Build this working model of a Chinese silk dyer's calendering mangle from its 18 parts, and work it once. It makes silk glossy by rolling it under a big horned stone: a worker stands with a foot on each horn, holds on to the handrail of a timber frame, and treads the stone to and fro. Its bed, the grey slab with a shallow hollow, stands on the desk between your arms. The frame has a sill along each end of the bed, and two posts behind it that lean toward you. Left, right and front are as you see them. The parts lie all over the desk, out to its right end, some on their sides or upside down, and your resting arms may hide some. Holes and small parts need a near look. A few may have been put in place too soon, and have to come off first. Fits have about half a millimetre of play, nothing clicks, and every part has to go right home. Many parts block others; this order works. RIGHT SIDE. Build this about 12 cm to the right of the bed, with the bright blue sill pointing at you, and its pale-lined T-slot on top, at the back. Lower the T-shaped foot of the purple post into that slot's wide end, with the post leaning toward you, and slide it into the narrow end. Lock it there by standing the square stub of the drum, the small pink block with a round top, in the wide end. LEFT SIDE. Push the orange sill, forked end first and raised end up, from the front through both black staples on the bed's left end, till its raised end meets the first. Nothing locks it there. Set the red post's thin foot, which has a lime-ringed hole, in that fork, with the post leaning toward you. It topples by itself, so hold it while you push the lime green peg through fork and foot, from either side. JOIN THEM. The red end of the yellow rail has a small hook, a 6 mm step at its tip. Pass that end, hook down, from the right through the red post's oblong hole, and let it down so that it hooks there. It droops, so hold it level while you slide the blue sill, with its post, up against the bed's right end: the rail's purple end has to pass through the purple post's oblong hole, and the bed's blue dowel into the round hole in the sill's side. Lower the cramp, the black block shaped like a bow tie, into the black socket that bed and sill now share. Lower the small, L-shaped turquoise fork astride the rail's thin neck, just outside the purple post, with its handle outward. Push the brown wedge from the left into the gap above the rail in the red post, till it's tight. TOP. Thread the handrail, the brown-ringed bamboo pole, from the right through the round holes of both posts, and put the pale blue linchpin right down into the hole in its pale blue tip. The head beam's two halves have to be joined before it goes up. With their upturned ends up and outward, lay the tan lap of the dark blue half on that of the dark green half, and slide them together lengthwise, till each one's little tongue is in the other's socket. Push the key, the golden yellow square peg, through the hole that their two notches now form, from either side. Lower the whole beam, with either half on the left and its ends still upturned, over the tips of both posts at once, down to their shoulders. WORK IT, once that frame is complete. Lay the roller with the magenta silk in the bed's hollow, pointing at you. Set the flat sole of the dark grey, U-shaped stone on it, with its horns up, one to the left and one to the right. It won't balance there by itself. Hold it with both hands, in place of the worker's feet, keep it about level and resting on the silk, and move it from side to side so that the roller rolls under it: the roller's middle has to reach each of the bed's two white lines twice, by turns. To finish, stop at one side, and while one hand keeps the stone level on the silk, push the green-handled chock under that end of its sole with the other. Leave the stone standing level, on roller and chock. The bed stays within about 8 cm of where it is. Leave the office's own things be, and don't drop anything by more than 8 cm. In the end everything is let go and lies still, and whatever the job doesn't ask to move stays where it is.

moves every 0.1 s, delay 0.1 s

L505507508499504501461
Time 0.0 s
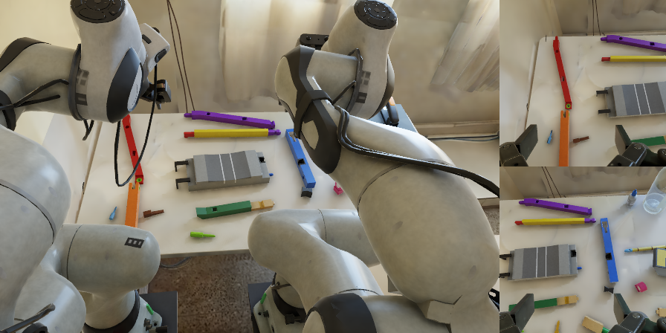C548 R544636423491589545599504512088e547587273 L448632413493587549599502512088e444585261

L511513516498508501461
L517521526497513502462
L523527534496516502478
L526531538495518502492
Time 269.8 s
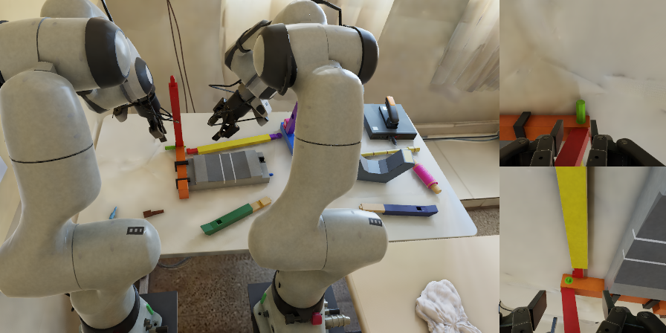C548 R483708476440579487531508405065e536580391 L444711472525597505481500598034e433577374

R523508509504498479500 L500502503
R520508510504499480500 L500502503
R515505508503499485500 L500502503
R513504508503499486500 L500502503
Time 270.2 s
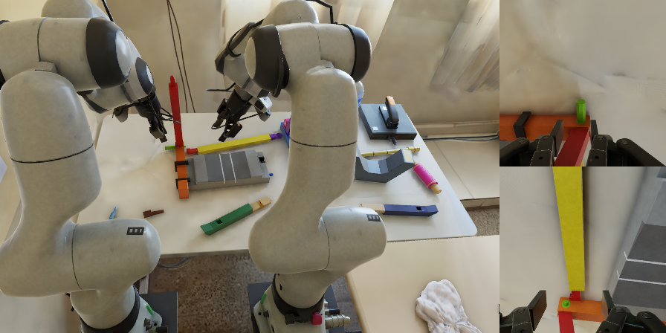C548 R488711478455589489532504405065e532580390 L444711472524597504481500598034e433577374

R513505508503499487500 L500502503
R513506509503499486500 L500502503
R512507509503498485500 L500502503
R511508510503498485500 L500502503
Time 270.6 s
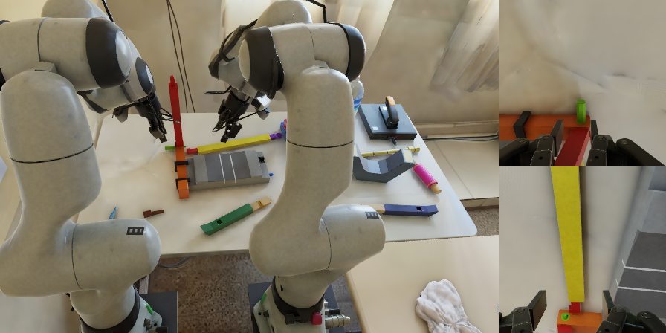C548 R490712478464593489531501405065e530580389 L444711472524597504481500598034e433577374

R509507510503498488500 L500502503
R507505510503498492500 L500501503
R507504510503498494500 L500501502
R508504510503498495500
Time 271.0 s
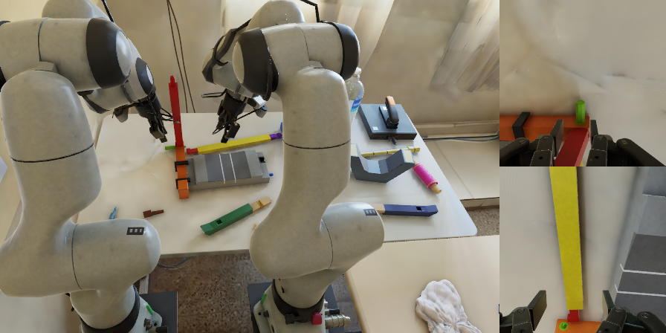C548 R491713478471595490531499405065e527580389 L444711472525597504481500598034e433577374

R508504509503498495500
R508504509502498495500
R505504507502498496500
R502504506501498497500
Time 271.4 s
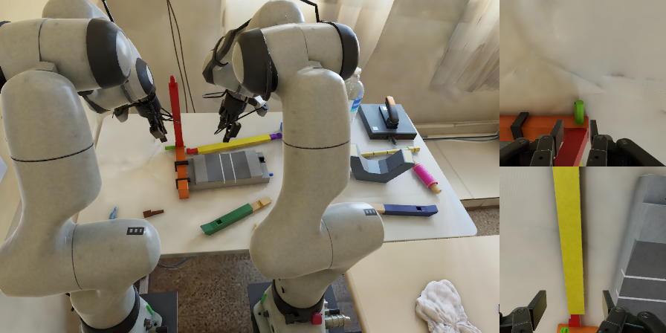C548 R492713479473596491531500405065e527580389 L444711473525597505481500598034e433577374

R500503505
R499501504
R500500503
hold
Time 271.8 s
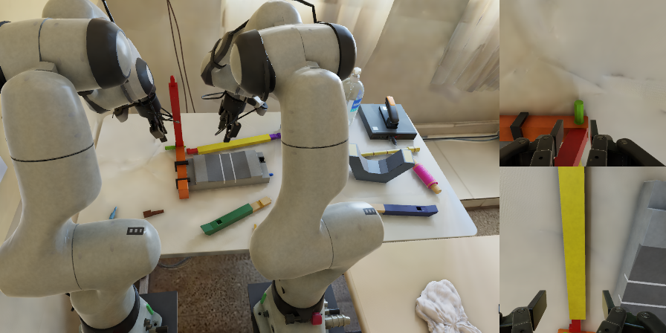C548 R493714480476597492533500406065e526580389 L444711473525597505481500598034e433577374

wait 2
R500499498
R500499498
R500499498
R500499498
R500499498
R500499498
hold
